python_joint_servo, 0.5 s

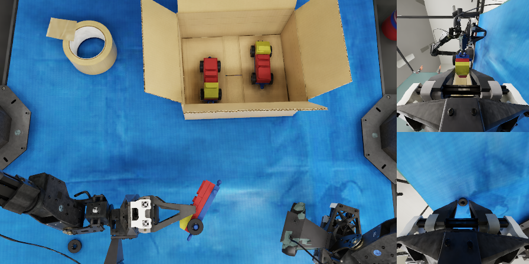R joints 48 8 39 1 45 65, -223 -270 15, 1 -1 -100, 95 -30 1, 27. L joints -36 21 40 -43 -69 109, -166 15 143, 6 -100 0, 0 0 -100, 31. Camera -162 14 789, 21 -2 -98, 2 -100 2
right.servo_j([0.835, 0.132, 0.677, 0.009, 0.781, 1.131])
right.gripper.move(0.027)
left.servo_j([-0.621, 0.369, 0.706, -0.744, -1.199, 1.898])
left.gripper.move(0.031)

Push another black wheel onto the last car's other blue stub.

right.servo_j([0.814, -0.035, 0.566, 0.014, 1.055, 1.111])
right.gripper.move(0.016)
left.gripper.move(0.017)
